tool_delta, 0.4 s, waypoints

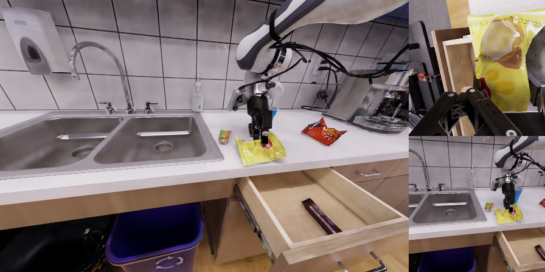R 205 215 384, 1 74 -67, 0 67 74, 55. Camera 441, 2 46 89, 100 -5 0

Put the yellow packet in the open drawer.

R495457485498501500499
